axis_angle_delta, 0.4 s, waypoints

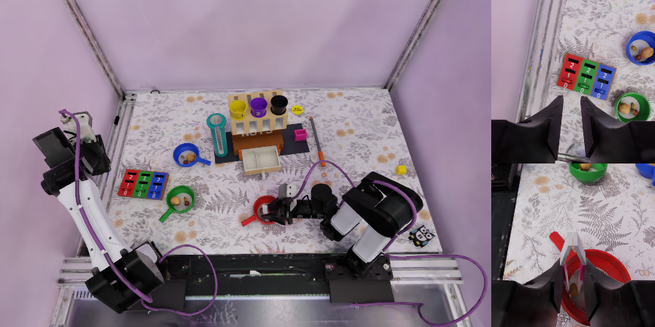R 161 -29 75, 10 98 -16, 99 -10 0, 23. L 248 435 261, 75 15 -65, 19 -98 0, 21. Camera -180 15 967, 50 2 -86, 0 -100 -2

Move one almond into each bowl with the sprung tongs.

right position: 0.3 0.1 -0.2; rotation: -0.86 0.31 -0.40 1.1; gripper: 3.4
left gripper: 2.1
